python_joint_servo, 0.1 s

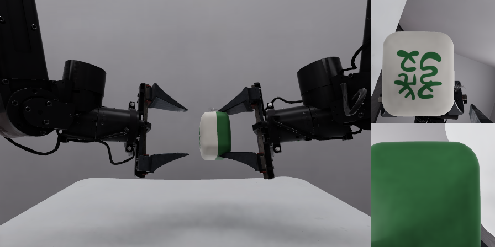R joints 18 110 28 69 -48 97, 332 -68 169, 41 90 -16, -36 0 -93, 78. L joints -27 114 34 73 38 -100, 332 7 176, 40 -91 -13, 33 1 94, 87. Camera -39 -6 203, 100 1 -3, 1 -100 -1
right.servo_j([0.314, 1.922, 0.487, 1.208, -0.834, 1.699])
right.gripper.move(0.078)
left.servo_j([-0.476, 1.996, 0.587, 1.267, 0.668, -1.753])
left.gripper.move(0.087)

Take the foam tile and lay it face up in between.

right.servo_j([0.315, 1.916, 0.487, 1.234, -0.840, 1.707])
right.gripper.move(0.073)
left.servo_j([-0.478, 1.998, 0.586, 1.256, 0.661, -1.759])
left.gripper.move(0.088)
